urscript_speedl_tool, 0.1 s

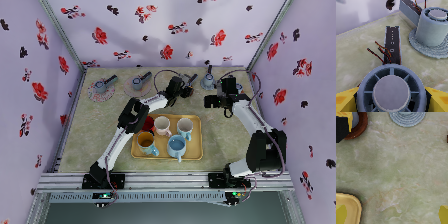R 261 810 543, -7 83 55, 99 1 11, 93. L 117 906 723, 53 44 72, 81 -1 -59, 59. Camera 960, 1 86 51, 100 -1 0

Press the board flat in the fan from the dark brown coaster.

speedl(in_tool([0.000, 0.000, 0.000, 0.00, 0.00, 0.00]), a=5) # right
rq_move(0) # right
speedl(in_tool([-0.024, 0.001, 0.011, 0.00, 0.00, 0.00]), a=5) # left
rq_move(203) # left
